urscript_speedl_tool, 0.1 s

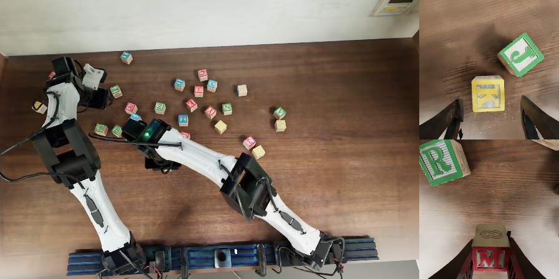R -138 855 247, -2 100 1, 100 2 7, 29. L -386 874 489, 9 92 37, 98 -2 -19, 58. Camera 908, -1 93 36, 100 1 0

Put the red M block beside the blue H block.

speedl(in_tool([0.001, -0.004, 0.018, 0.01, 0.02, 0.04]), a=5) # right
rq_move(219) # right
speedl(in_tool([0.000, 0.002, 0.022, 0.00, 0.00, 0.00]), a=5) # left
rq_move(106) # left
